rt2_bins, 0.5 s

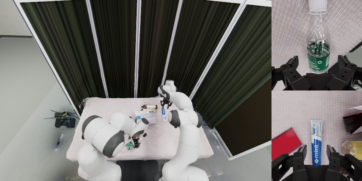R 652 -281 121, -37 0 -93, -1 100 1, 44. L 265 80 65, -20 32 -93, -82 -57 -2, 85. Camera -111 48 1163, 70 2 -72, 4 -100 2

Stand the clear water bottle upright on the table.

0 128 128 128 128 128 128 124 125 132 114 128 128 128 1
